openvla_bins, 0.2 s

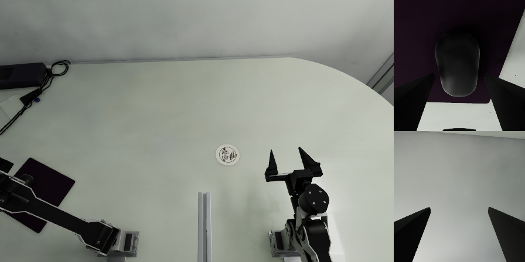R 287 67 760, -7 -83 55, -99 10 2, 88. L -681 206 902, 7 35 93, -93 -31 19, 75. Camera 897, -1 -53 -85

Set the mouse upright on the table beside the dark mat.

128 128 128 128 128 128 255 128 129 130 128 129 128 127
